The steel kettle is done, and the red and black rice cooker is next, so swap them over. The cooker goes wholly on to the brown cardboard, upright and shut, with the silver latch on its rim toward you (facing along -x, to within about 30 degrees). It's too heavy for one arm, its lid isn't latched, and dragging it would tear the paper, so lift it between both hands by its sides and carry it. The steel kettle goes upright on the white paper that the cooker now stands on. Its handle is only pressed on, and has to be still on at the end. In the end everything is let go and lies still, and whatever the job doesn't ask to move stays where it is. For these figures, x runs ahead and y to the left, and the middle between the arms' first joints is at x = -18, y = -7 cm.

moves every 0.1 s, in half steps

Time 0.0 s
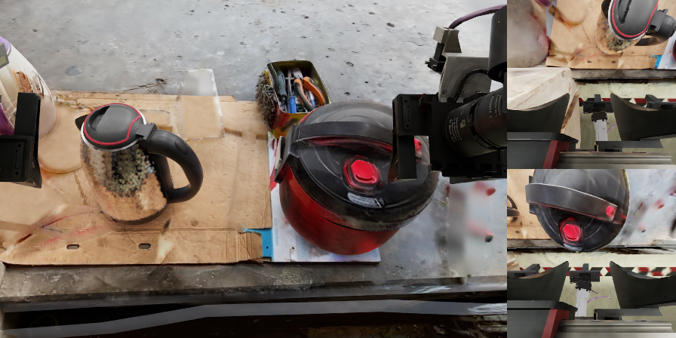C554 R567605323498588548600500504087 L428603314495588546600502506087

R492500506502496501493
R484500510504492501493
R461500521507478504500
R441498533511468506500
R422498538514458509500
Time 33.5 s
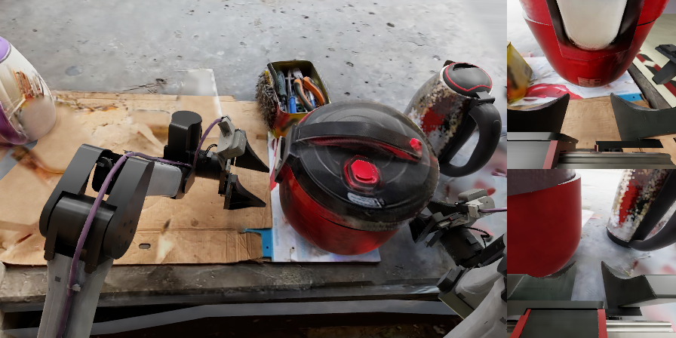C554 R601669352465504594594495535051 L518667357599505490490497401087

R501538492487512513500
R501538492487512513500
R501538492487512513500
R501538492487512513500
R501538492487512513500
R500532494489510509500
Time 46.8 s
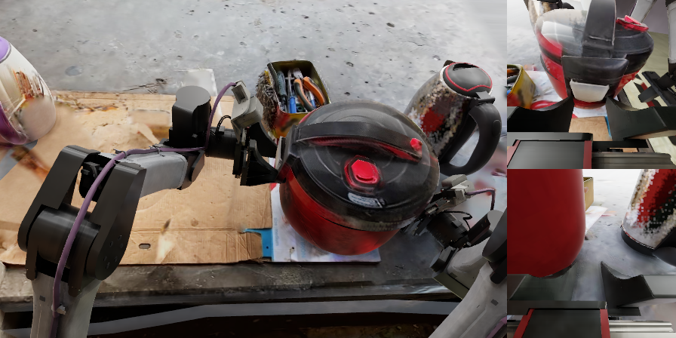C554 R595676361451505587587505549049 L524645355600502494494485401061

R517486493507488498476 L465504505
R527484490508496494486 L462516506502502501527
R542484489506504494500 L460524508504502501527
R540482480507504492500 L463524509506500500515
R537478472507504492500 L467524510508500501500
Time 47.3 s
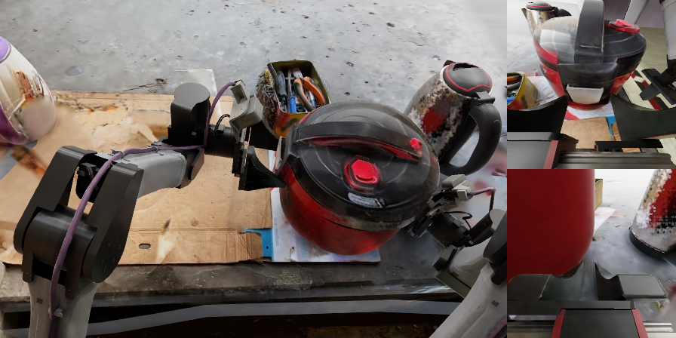C554 R592674359443504582582508556025 L524643354600501491491492401087

R533478469509504492500 L469526511508498501500
R530480468507506492500 L471526511508498501500
R524486472506506494500 L477524511
R520486477506506494500 L485524512
R516490484504504493500 L492524510
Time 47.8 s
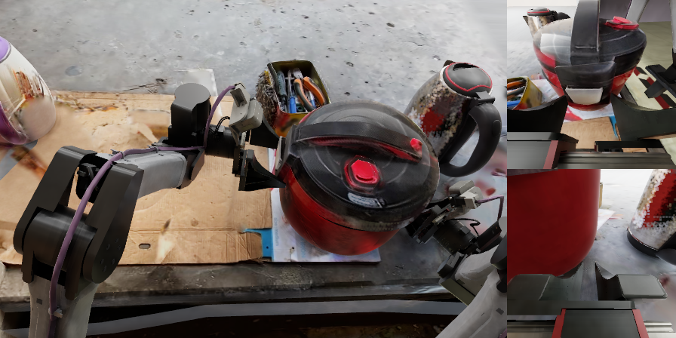C554 R593672355445504583583506555025 L525643354599501490490498401087

R513492487504504495500 L499526510
R508492490504500493500 L501526509
R501492490506498496500 L504524506496498501500
R497492489506496496500 L506524502
R493492489505494497500 L508526496493502502500
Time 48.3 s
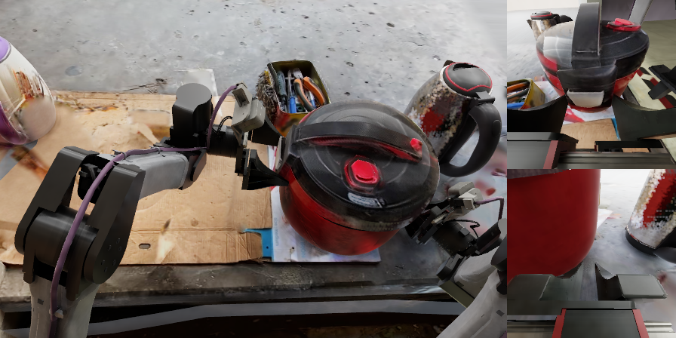C554 R593672354447504585585505553025 L526642355600501492492501400087

R487492487503490499500 L510528495492502504500
R483492488502488501500 L513526492493504502500
R481492487502486501500 L513526492493504502500
R477492486504484499500 L516526490493504502500
R477492486504484499500 L515526492493504502500
R477492486504484501500 L515526492493504502500
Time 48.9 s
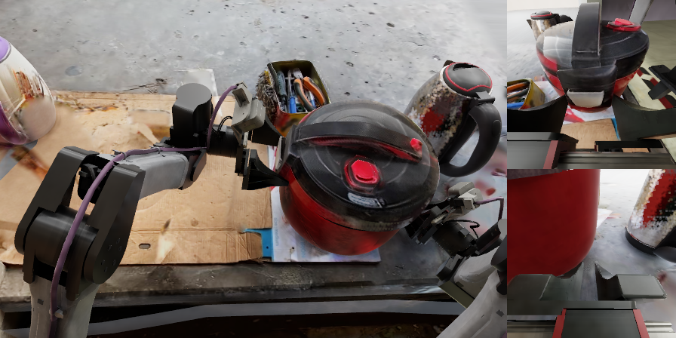C554 R593672354448504585585505552024 L526642355600501492492501400087

R477492486504484501500 L514526490493504502500
R477492486502484501500 L516526490493504502500
R477492488502482501500 L514526490493504502500
R477492488504482499500 L514526490493504502500
R477492488504482499500 L516526490493504502500
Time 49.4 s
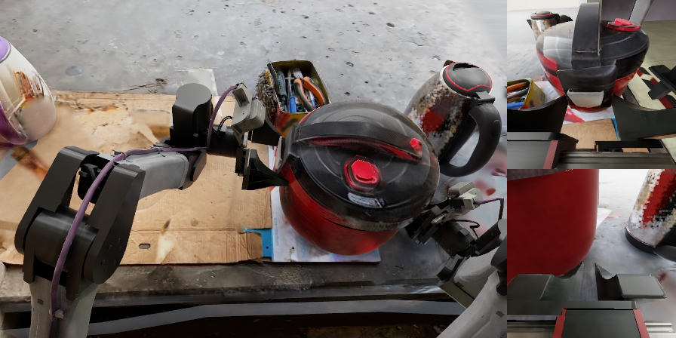C554 R593672354448505585586506551024 L526642355600501492492501400087

R477492488504482499500 L516526490493504502500
R477492488504482499500 L514526490493504502500
R477492488504482499500 L514526490493504502500
R477492488504482499500 L516526490493504502500
R477492488504482499500 L516526490493504502500
R477492488504482499500 L514526490493504502500
R477492488504482499500 L516526490493504502500
R477492488504482499500 L514526490493504502500
R460494487504474501500 L522520484495506503500
R444496486505466504500 L530514478495506503500
R431494479505458504500 L539512473497508501500
R418494475502452507500 L545508466497510501500
R414486474504450506500 L548502463500510500500
R411480471507450504500 L553494461501512498500
R412472473508452503500 L552488463503512499500
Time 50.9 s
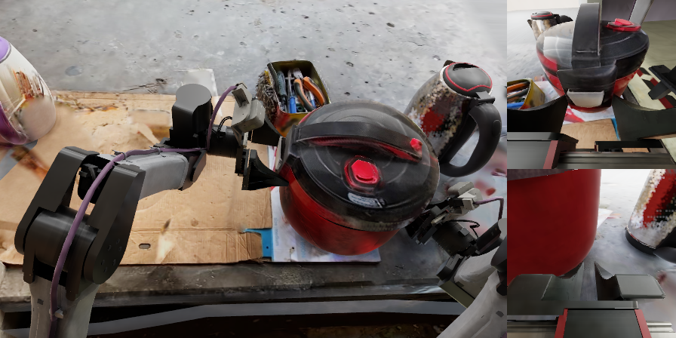C554 R593672354448505585585504552023 L526642355600501492492501400087

R414464474508450501500 L552480463505512497500
R415456476511450499500 L552472464509514497500
R417448477516450497500 L552464464509514497500
R417442477518450497500 L552456464512514496500
R418434479516448497500 L552450464515514494500
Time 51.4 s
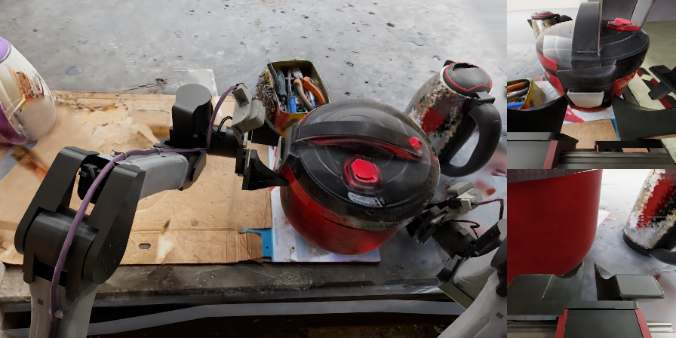C554 R593671354450505586587501550023 L526642355600501492492501400087

R415436476511446499500 L552444463515514494500
R413430476513444500500 L552440464514514496500
R415418478518442496500 L549438466512514496500
R413416477518442497500 L549436468515514494500
R411414475516442497500 L547432465517516493500
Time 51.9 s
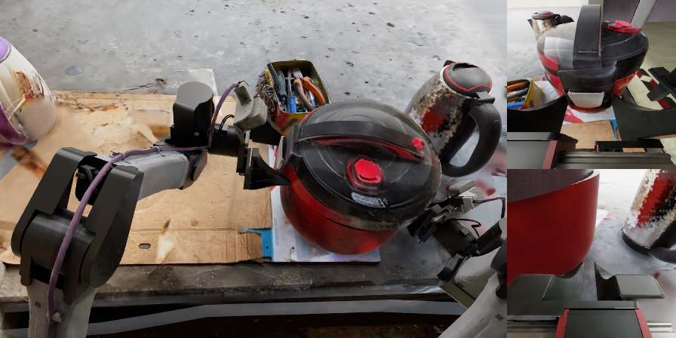C554 R594670355451505587587503549023 L526641355600501493493499400088

R411412475516442497500 L547428465517516493500
R411408475516440497500 L547426465517516493500
R409412476516440495500 L545424466515516494500
R404424477513438498500 L538424466515514494500
R402426478516438497500 L532420466517512493500
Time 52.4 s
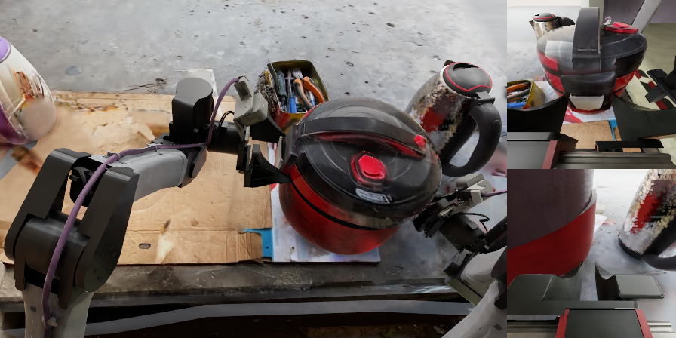C554 R594664355451504587587500549022 L526637354600501494494499400088

R394430482516436497500 L521422467519510494500
R389434484511436497500 L507432466515508494500
R393448486509440499500 L473468479507500498500
R404454490509446497500 L447506493497494501500
R410464493509450499500 L431524498492488504500
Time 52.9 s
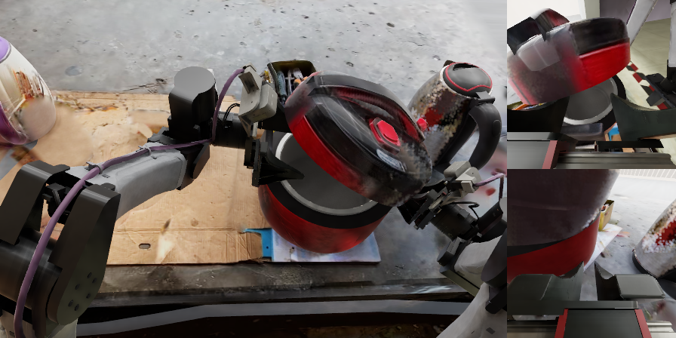C554 R584658356437502578578499563023 L529624347600498492492509401088

R408466499507452498500 L418524505491482501500
R397472500506450500500 L405522508493478502500
R392478502504452499500 L398524510491474503500
R386484502504452501500 L395526512489472503500
R386488507502454501500 L395528512491470501500
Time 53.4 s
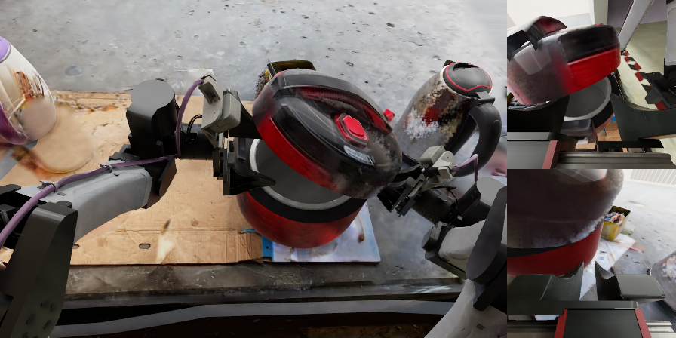C554 R570654360426501567567495574023 L514624343600498504504510401088

R384492506499456502500 L396528510489470503500
R386498507499458504500 L396528508487470502500
R384500508499458502500 L398526509489470501500
R383506510494458504500 L401530507489470501500
R382508512495458503500 L403532508487470502500
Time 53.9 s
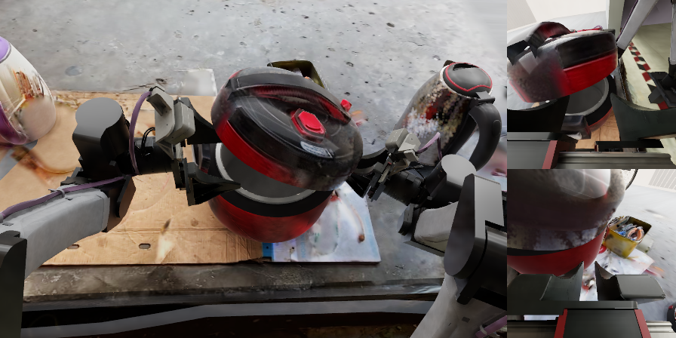C554 R554652364417500556556493583023 L500624341598498518518509402088

R380512511494460504500 L403532508487470502500
R379516510492460504500 L405532508487472500500
R375518509492460504500 L405534507487472500500
R401520499491464503500 L427534510487478500500
R500500500500500500500 L500500500500500500500
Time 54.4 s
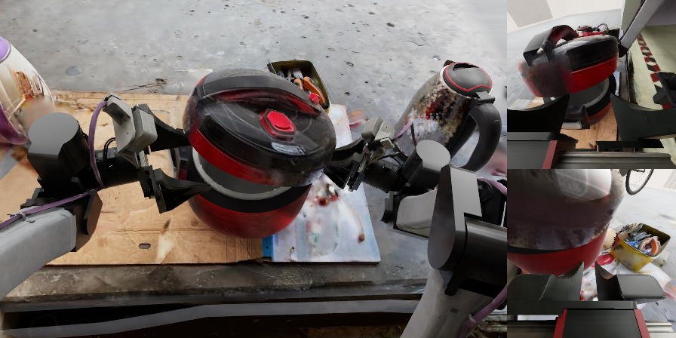C554 R542652368411500547546494588024 L487624339595498533533509406088

R500500500500500500500 L500500500500500500500
R503504491 L495502503
R502502494 L480506508
R502502494 L480512510496496501500
R502504494 L479516512494496500500
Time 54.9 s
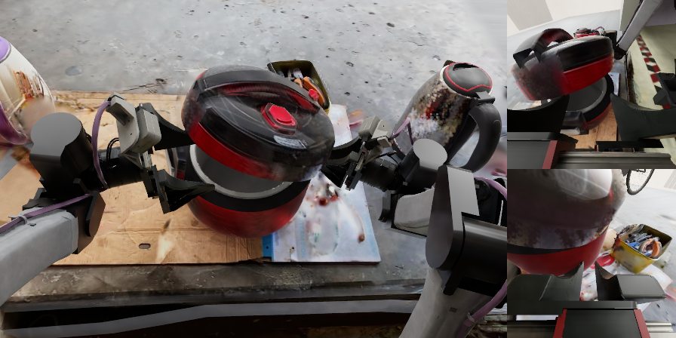C554 R542652368412500547547494588024 L488622338595497531532510406088

R502502494 L479516512494496500500
R506502496 L482516509494494500500
R508504496 L483516507494492500500
R515502499 L487516500491488501500
R523502501 L492520493487486502500
R528502503 L495524490485482501500
R535502507 L494528492484478503500
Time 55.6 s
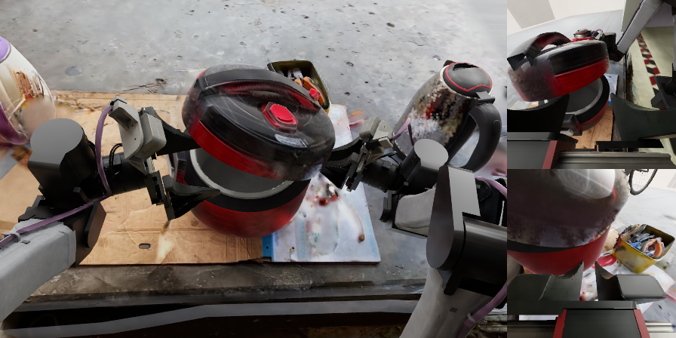C554 R542652367410500544544495590024 L491620334594498535535508407088

R536502512 L489536496482478503500
R537502516 L485540501482476503500
R537504521503510499500 L479554508482480503500
R539504523503510499500 L473562510481482500500
R538504525503512499500 L470570513481484500500
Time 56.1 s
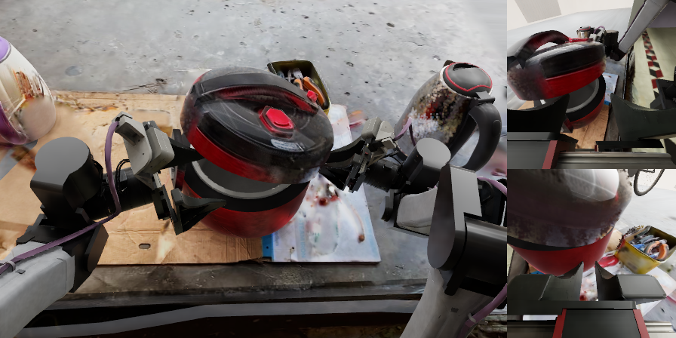C554 R542651365409499540540495591024 L492622330591499542542507409088

R538504525503512499500 L469572511481486500500
R537506527503514499500 L467574510479488499500
R537506527503514499500 L467576512479490499500
R537506527503514499500 L467580512477490501500
R537506527503514499500 L465586511475488500500
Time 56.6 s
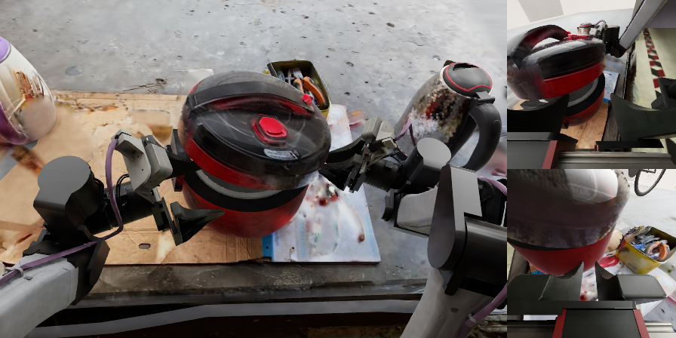C554 R542651365408499540540495592024 L491627329590498543543506410088

R537506527503514499500 L463582511477488501500
R534508526501514498500 L462582513477490499500
R529512522498514499500 L464578513479490499500
R522512516500512500500 L465578511477490501500
R516510516503510499500 L468572508477492501500
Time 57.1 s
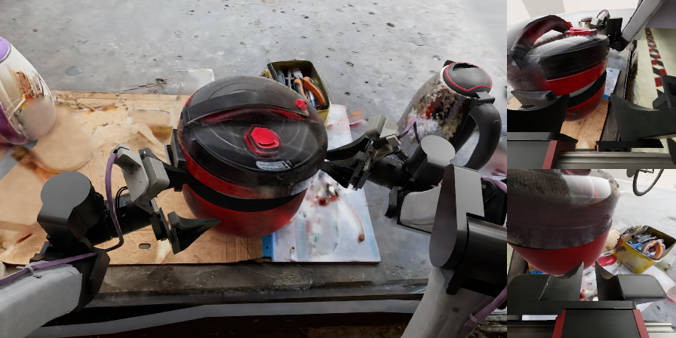C554 R543651367409499541541495591024 L489634329589498545545504411088

R516510514503510499500 L466566508481492500500
R516510514500510500500 L462562506481492500500
R516510514500510500500 L461560502479494501500
R516510514500510500500 L458554499480494502500
R516510514500510500500 L457548496483494501500
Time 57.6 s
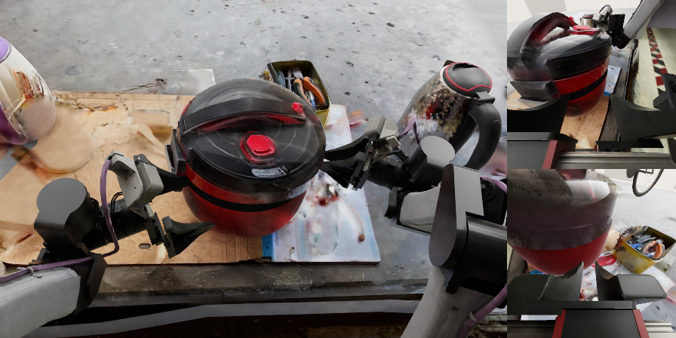C554 R543651367409499541541494591024 L487637328589499546546502411088

R516512514500510500500 L456544494483496501500
R516516514498510499500 L456538492485496501500
R514522515498512499500 L457532490487496500500
R513528517498512499500 L458530488487496500500
R513536517498514499500 L457534490487496500500
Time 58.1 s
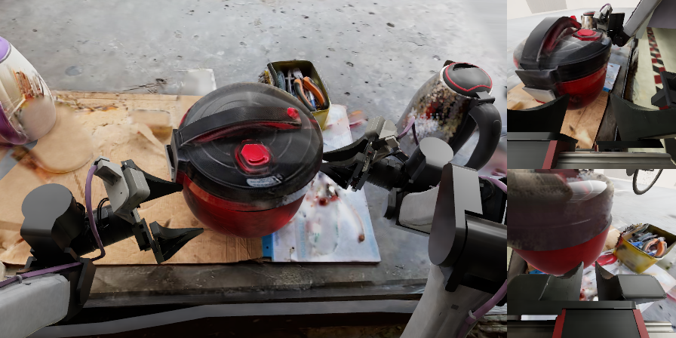C554 R544653367409499541541496591024 L482638326588500547547501412088

R511540518498514499500 L458534493487498500500
R509540518498516499500 L457546503487500502500
R508542515496516499500 L458552511487500502500
R508544513496516499500 L460566525485502501500
R507548511494516498500 L460572537487504502500
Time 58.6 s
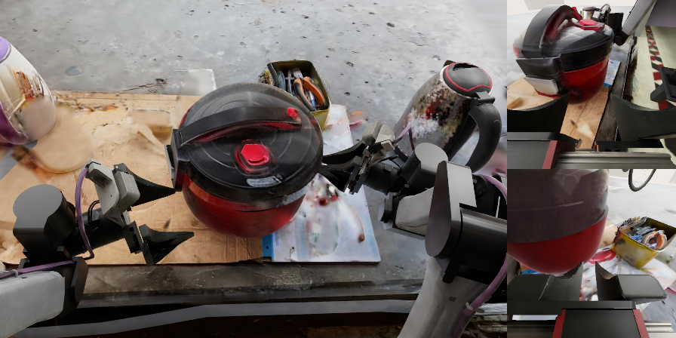C554 R545657369411500546546498589024 L479643327589501545545499411088

R503550509494514500500 L457570547489504501500
R502552507494514500500 L456568549493504502500
R498554506494514500500 L457570547491504501500
R496554505492512499500 L455570546491506501500
R494552504492512499500 L455570546493506502500
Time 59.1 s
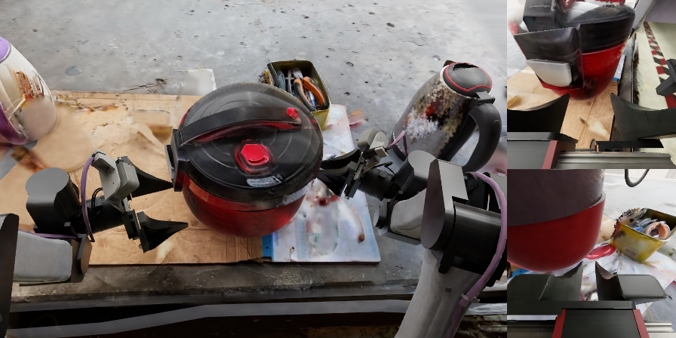C554 R545664370413501549549499587024 L475652336591503541541499409088

R496550505492512499500 L454572544493506502500
R497548503494512500500 L457572541493506502500
R497546503494512500500 L460570537494506500500
R497538501494510500500 L464556526
R498532499494510500500 L471554518492504497500
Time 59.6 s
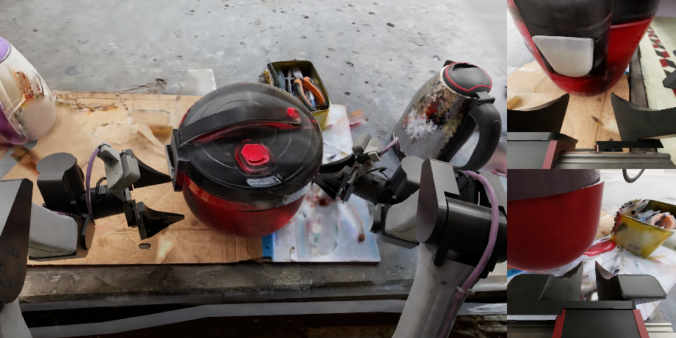C554 R544668371414502551551501586024 L473659343593505535535500406088

R498526499494508500500 L473556517490504499500
R499526497494508500500 L474554515490502499500
R499526497494508500500 L479550512492502497500
R499526497494508500500 L482548509492504497500
R499526496494506500500 L482550509491504497500
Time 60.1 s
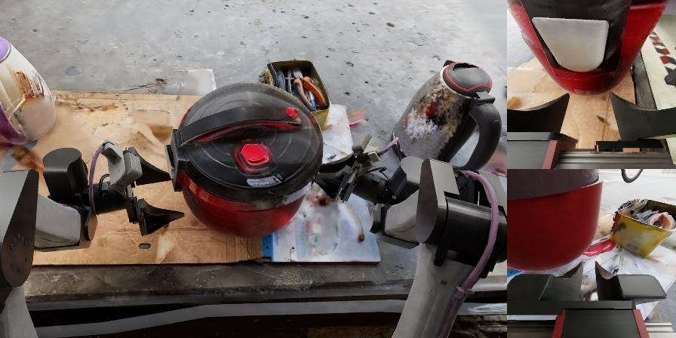C554 R544668371415502552552500585024 L473662347594505533533500406088

R497526495494506500500 L484548505491502497500
R497526495494506500500 L486548504491504497500
R497526495494506500500 L486548504489504496500
R497526495494506500500 L485548506489504496500
R497526495494506500500 L485548501489502496500
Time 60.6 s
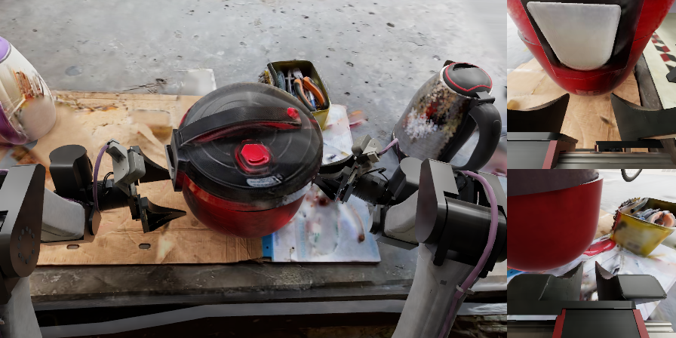C554 R544669371415502553553501585024 L473664348595505530530502405088

R499520497496506499500 L484546499487502496500
R500512500 L482542498487502496500
R501504503 L482540498489500496500
L480540496489500496500
L480540496487500496500
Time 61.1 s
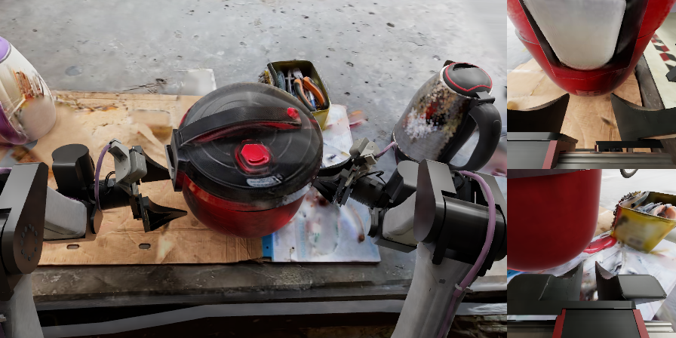C554 R544671371416503554555503584024 L474665349595505529529502404088

L480540496486500498500
L478542495486498498500
L480538498491498497500
L480534498492498497500
L478538495487498496500
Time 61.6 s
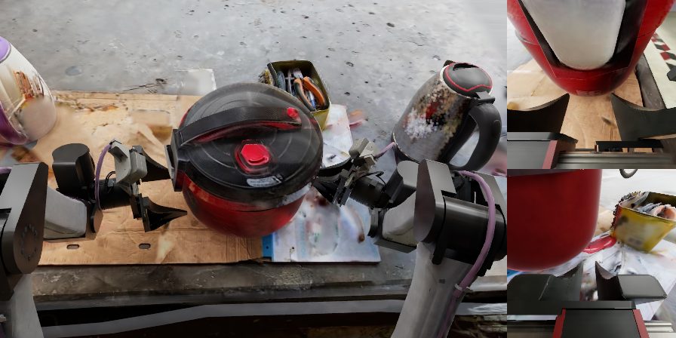C554 R544671371416503555555502584024 L474665349596505529529503404088

L479540493485498495500
L479540493485498495500
L480542491482498496500
L480544491482498496500
L479542493484498497500
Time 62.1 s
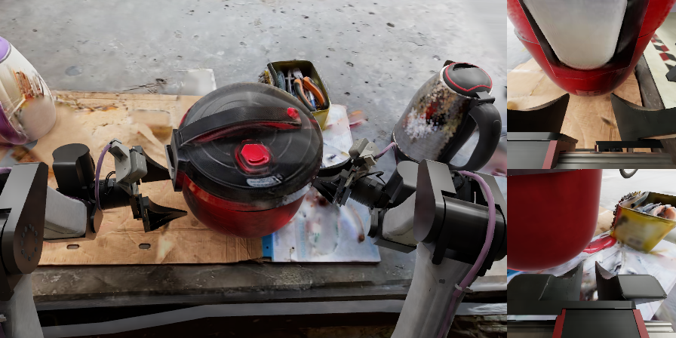C554 R544671371416503555555502584024 L474665349596505529529502404088

L478540495487498496500
L500500500500500500500
hold
L496504499
L484502492
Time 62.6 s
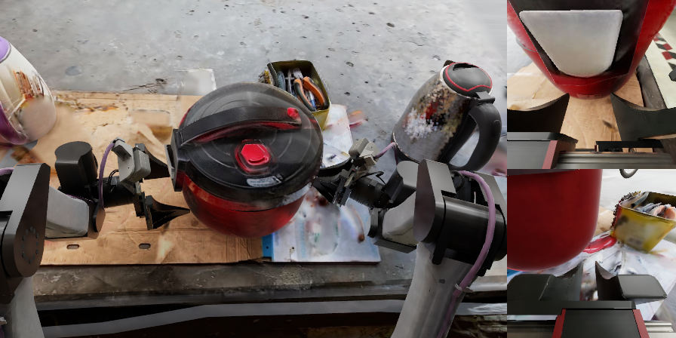C554 R544671371416503555555502584024 L475663350595505529529504404088

L484504491494500498500
L484506491
L484514491494502498500
L485518489492502497500
L484518491495502496500
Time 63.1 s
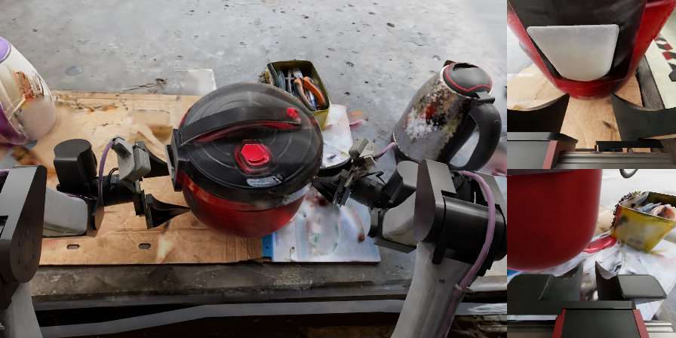C554 R544671371416503555555502584024 L475662350595506530529506405088

L484516491493502496500
L485520489491502497500
L485522487489500496500
L485522489489502496500
L485522489491502497500
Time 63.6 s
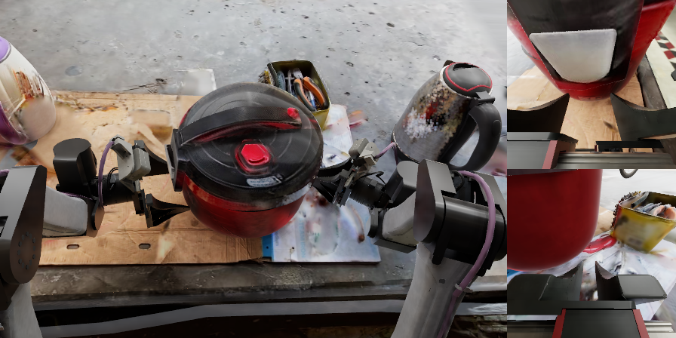C554 R544671371416503555555502584024 L475661350595506530529507405088

L485522489489502496500
L485520489491502495500
L485520489491502495500
L485522489489502496500
L485526487487500496500
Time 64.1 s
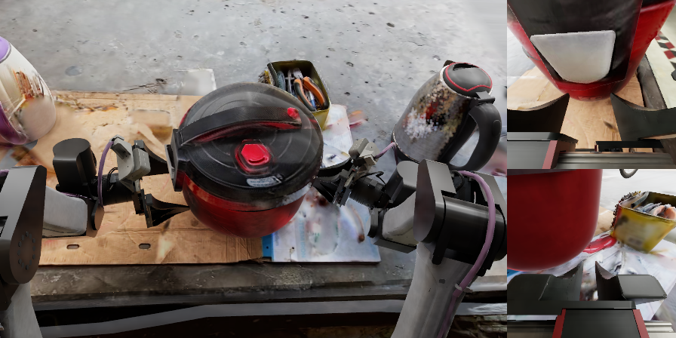C554 R544671371416503555555502584024 L475661350595505530529508405088

L485524489487500496500
L485524489489502496500
L485526487487502496500
L485524489487502496500
L485524489489502496500
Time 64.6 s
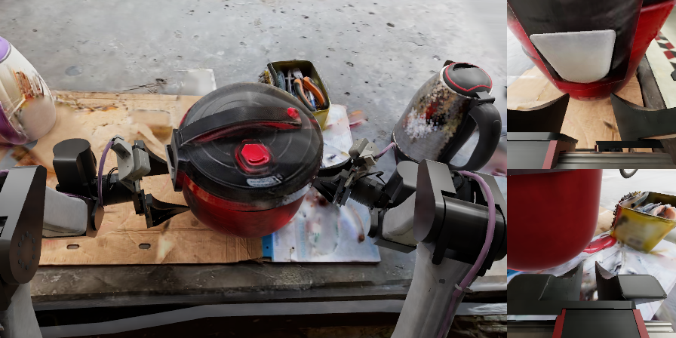C554 R544671371416503555555502584024 L475661350595505530529507405088

L485524489489502496500
R497500501 L485526489487502496500
R495500503 L487530489487502494500
R487498508 L488538492484502492500
R481498513 L492550491478502489500
R478496516 L494562494472502489500
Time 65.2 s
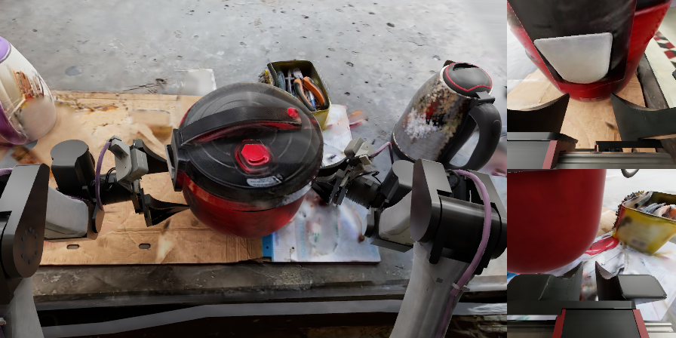C554 R541672371416504554554503584024 L475660350596502529528510405088

R481496519 L496570492468500489500
R486492516502500501500 L500568494467500491500
R491490516 L502566494469500492500
R491488514504498501500 L504562493471500492500
R490486511 L509558492472502495500
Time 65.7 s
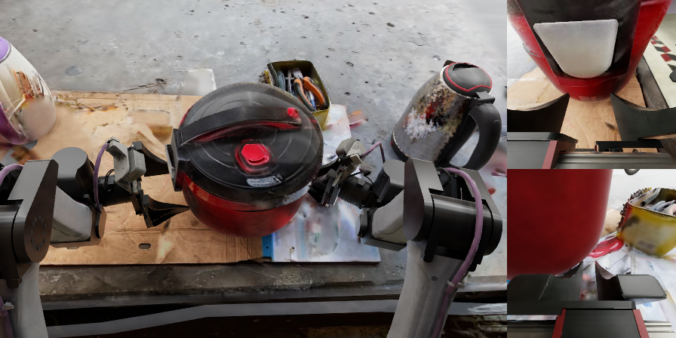C554 R538673371415504553553504584024 L475662350596500528528507404088

R487484508504496501500 L511556491472502495500
R485482506504494501500 L515554492476502496500
R485482506506494502500 L515554492478502497500
R482482503506492502500 L517552493478502497500
R479482501504490501500 L519552494480504498500
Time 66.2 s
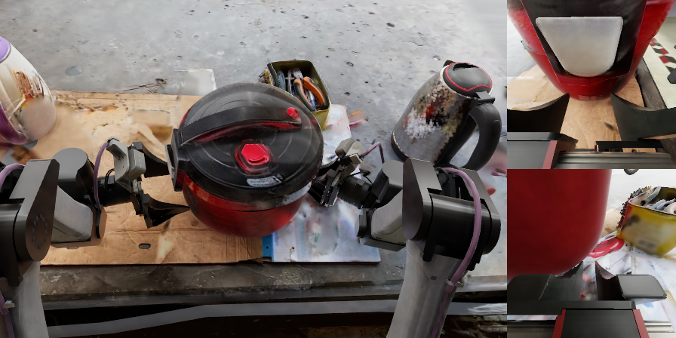C554 R538674371416504554554505584024 L475662350596500528528504404088

R479482501504490501500 L519550494480504498500
R479482501504490501500 L519550494482504498500
R479482501506490500500 L519550494482504498500
R479482501506490500500 L519550494482504498500
R479482501504490501500 L519550494482504498500
R479482501504490501500 L519550494482504498500
R479482501506490500500 L519550494482504498500
R479482501506490500500 L519550494482504498500
R479482501506490500500 L519550494482504498500
R479482501504490501500 L519550494482504498500
R479482501506490500500 L519550494482504498500
R479482501506490500500 L519550494482504498500
R479482501504490501500 L519550494482504498500
R479482501504490501500 L519550494482504498500
R479482501504490501500 L519550494482504498500
R500500500500500500500 L500500500500500500500
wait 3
L499514497494500500500
L491538495487500500500
L489548494484500499500
L489546494485500499500
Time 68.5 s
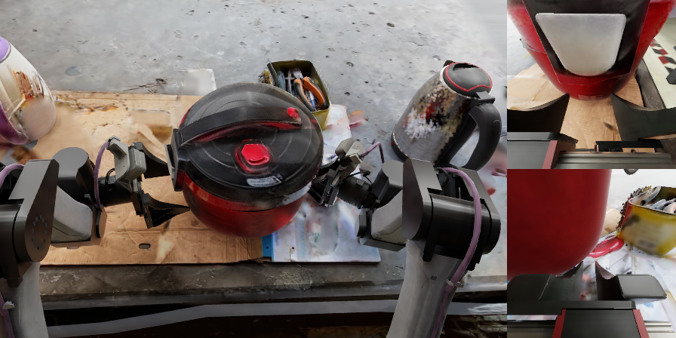C554 R538674371416504554554505584024 L475663350596500528528503404088

L489544496485500499500
L489542496487500500500
L489538496490500499500
L489534496490500499500
L489534496490500499500
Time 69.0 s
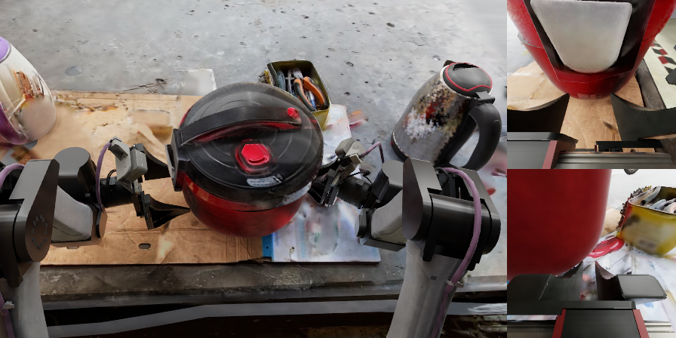C554 R538674371416504554554505584024 L475664350596501528528501404088

L489534496490500499500
L489534496490500499500
L489534496490500499500
L489534496490500499500
L489534496490500499500
L489532496490500499500
L489526496492500499500
L489512501
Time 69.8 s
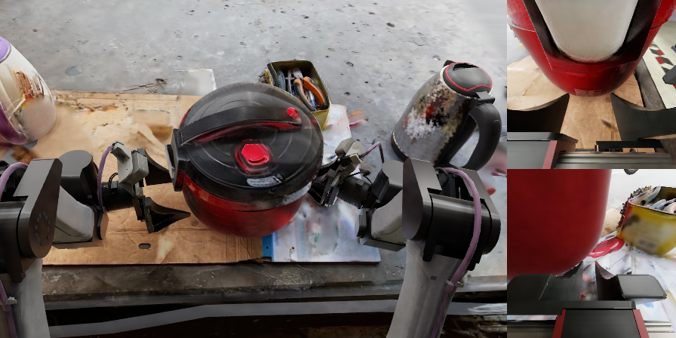C554 R538674371416504554554505584024 L475668349596502528528497404088

L489506503
L488504504
L489504503
L489504503
L489504503
L489504503
L489504503
L491504503
L493504502
L493504502
L493504502
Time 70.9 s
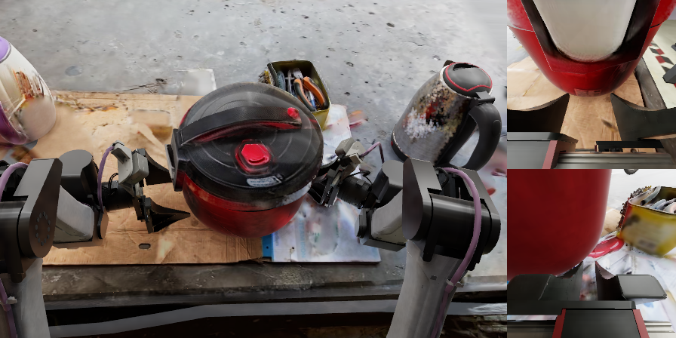C554 R538674371416504554554505584024 L475668349596502527527498404088

L493504502
L493504502
L493504502
L494502500
L496500501
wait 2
R501498503
R505498504
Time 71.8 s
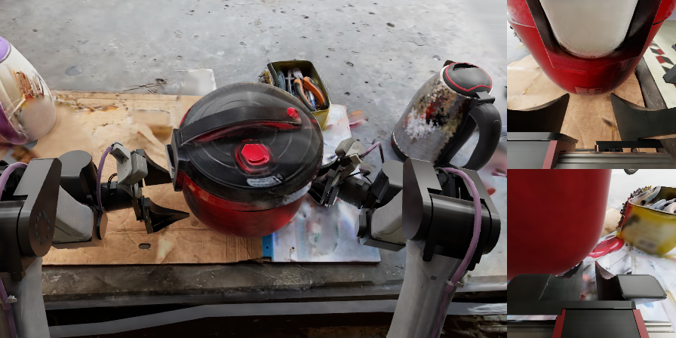C554 R538674371416504554554505584024 L475668350596502527528498404088

R510494508503500499500
R515492511
R516488514506502500500
R522486516509504499500
R527484520509504499500
